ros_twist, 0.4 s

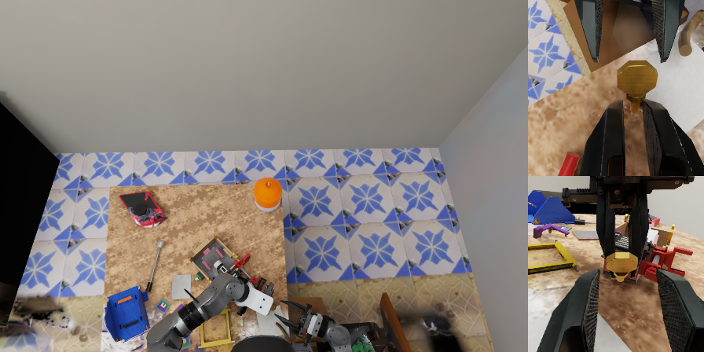R 183 -55 73, 43 90 9, 89 -44 14, 34. L 198 -20 67, -18 -63 -76, -88 44 -16, 10. Camera 73 13 1146, 44 -3 -90, -3 -100 2

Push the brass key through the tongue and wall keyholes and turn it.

right_twist: {linear: {x: 0.011, y: 0.023, z: 0.002}, angular: {x: 0.00, y: 0.00, z: 0.00}}
right_gripper: {position: 0.034}
left_twist: {linear: {x: 0.000, y: 0.000, z: 0.000}, angular: {x: 0.00, y: 0.00, z: 0.00}}
left_gripper: {position: 0.000}
